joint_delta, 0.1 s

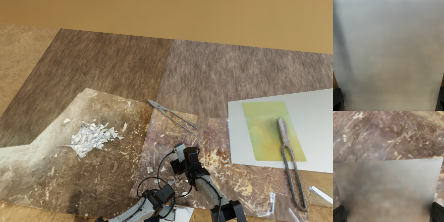R joints 25 99 56 -3 -10 -10, 389 16 62, 53 44 -72, 63 -78 -1, 73. L joints -39 74 35 -54 -1 49, 130 100 8, -2 5 -100, -100 -4 2, 84. Camera -7 16 1099, 54 8 -84, 15 -99 0

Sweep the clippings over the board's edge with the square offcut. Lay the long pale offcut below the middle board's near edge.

R500500500500500500482 L504499497502498499513
